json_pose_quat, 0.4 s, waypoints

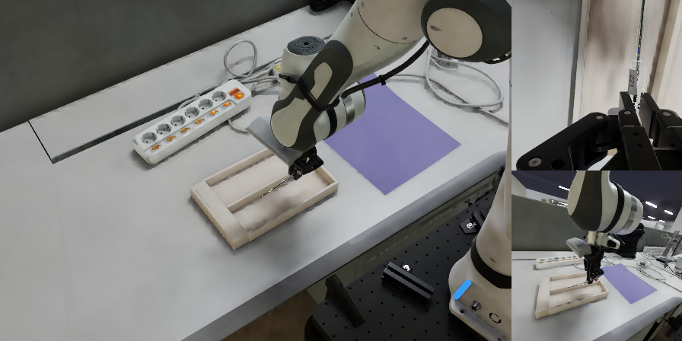R 435 131 76, 0 1 -100, 99 11 0, 13. Camera -228 680 1115, 53 -35 -77, -56 -83 0
{"arm": {"position": [0.435, 0.131, 0.076], "rotation": [0.004, -0.668, -0.744, -0.003], "gripper": 0.013}}

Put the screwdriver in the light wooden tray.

{"arm": {"position": [0.435, 0.139, 0.046], "rotation": [0.001, -0.678, -0.735, 0.001], "gripper": 0.000}}
